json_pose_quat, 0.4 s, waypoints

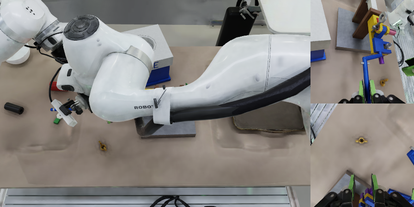R 353 123 170, 0 0 -100, 74 67 0, 32. L 475 169 154, -38 -60 -70, -86 -5 51, 10. Camera -13 -7 858, 51 -2 -86, -1 -100 2
{"right": {"position": [0.353, 0.123, 0.170], "rotation": [0.000, 0.405, 0.915, 0.001], "gripper": 0.032}, "left": {"position": [0.475, 0.169, 0.154], "rotation": [0.383, 0.722, -0.575, 0.039], "gripper": 0.010}}

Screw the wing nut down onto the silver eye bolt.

{"right": {"position": [0.341, 0.134, 0.148], "rotation": [0.000, 0.171, 0.985, 0.000]}, "left": {"rotation": [0.383, 0.721, -0.575, 0.040], "gripper": 0.000}}
